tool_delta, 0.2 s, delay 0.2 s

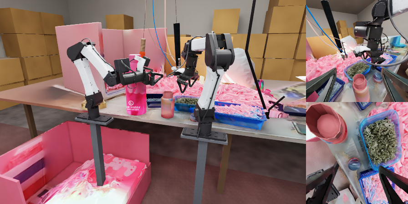R 194 262 1023, -7 97 25, 62 -16 77, 94. L 13 168 972, 85 -8 52, 53 14 -84, 98. Camera 447, 0 32 95, 100 0 0

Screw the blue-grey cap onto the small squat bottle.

R464494525511489488499 L432510505508492494500
